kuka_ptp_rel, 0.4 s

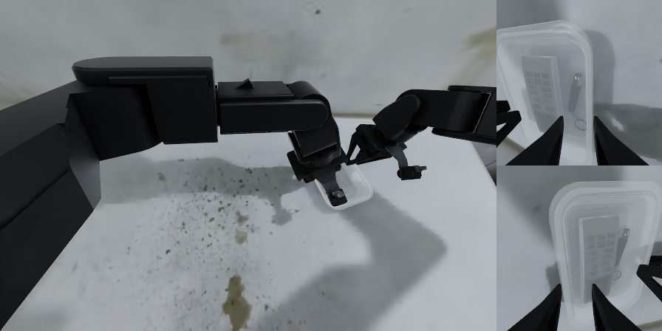R joints -70 53 101 -97 73 20 -53, 499 -231 49, -8 32 -95, -26 91 33, 31. L joints 65 0 -91 83 -3 -65 -22, 463 -139 48, 7 -33 -94, -25 91 -34, 30. Torso joints 92. Base. Camera 220 27 500, 50 -1 -86, 0 -100 1

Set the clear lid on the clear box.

R: PTP_REL {A1 0.14, A2 -0.10, A3 0.00, A4 -0.05, A5 -0.30, A6 -0.23, A7 -0.26}
R: GRIP(41.5)
L: PTP_REL {A1 -0.05, A2 -0.18, A3 0.16, A4 0.14, A5 0.34, A6 0.40, A7 0.13}
L: GRIP(41.8)
